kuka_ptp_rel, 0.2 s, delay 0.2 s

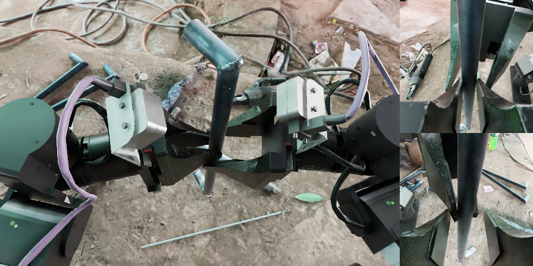R joints 17 57 44 17 -63 1, 223 -1 322, 16 99 2, 99 -16 2, 46. L joints -16 58 52 4 65 0, 221 5 338, 15 -99 -2, -99 -16 4, 19. Camera 87 29 696, 39 -3 -92, -8 -100 0

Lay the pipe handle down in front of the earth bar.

R: PTP_REL {A1 -0.25, A2 0.25, A3 0.46, A4 -0.57, A5 -0.56, A6 -0.54}
R: GRIP(47.7)
L: PTP_REL {A1 0.02, A2 0.16, A3 0.41, A4 -0.89, A5 -0.06, A6 0.01}
L: GRIP(0.0)
